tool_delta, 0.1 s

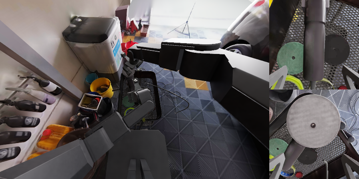R -16 482 441, -7 100 5, 64 1 77, 99. L 14 541 271, -17 86 47, 94 0 34, 94. Base. Camera 656, -1 87 50, 100 1 0

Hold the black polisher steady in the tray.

R500500500 L500500506500501500499 B500500500
